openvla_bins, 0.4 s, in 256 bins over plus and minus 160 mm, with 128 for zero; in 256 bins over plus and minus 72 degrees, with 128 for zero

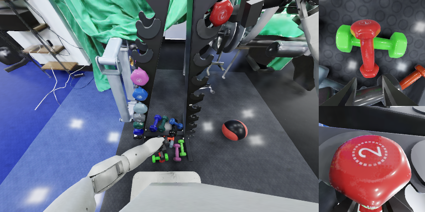R 167 -296 302, -85 -19 49, -33 -54 -77, 29. L 3 430 954, 0 69 72, -96 20 -18, 39. Base. Camera 1161, 0 -57 -82

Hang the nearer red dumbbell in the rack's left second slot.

121 133 136 128 128 128 0 128 128 128 128 128 128 111 128 128 128
